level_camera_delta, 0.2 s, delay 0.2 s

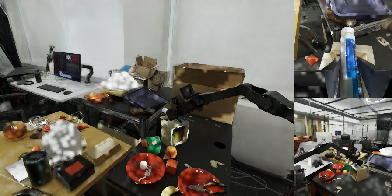R 166 420 806, -45 67 59, 79 -1 61, 31. Camera 593, 1 36 93, 100 -3 0

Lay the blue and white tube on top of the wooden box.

R500508501500501500469
